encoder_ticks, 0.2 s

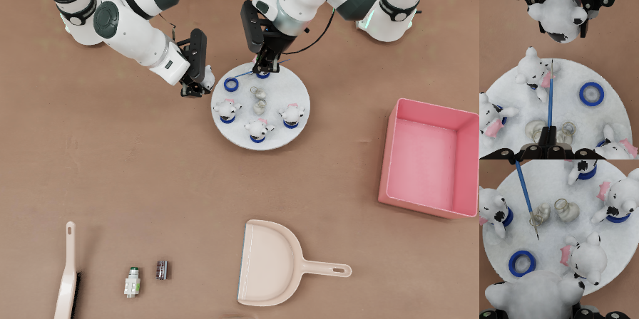R joints 40 2 6 -134 44 143 -74, 340 -83 200, -13 46 -88, 99 -4 -16, 53. L joints -29 -3 -25 -137 -20 151 41, 325 60 242, 8 -36 -93, -98 -19 -1, 3. Camera 871 32 1047, -34 -2 -94, 0 100 -2
2498,2075,2118,519,2544,3678,1206,53,1715,2008,1759,493,1822,3770,2515,3

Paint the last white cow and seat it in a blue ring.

2532,2062,2131,503,2427,3736,1496,13,1717,1961,1779,466,1788,3722,2593,0
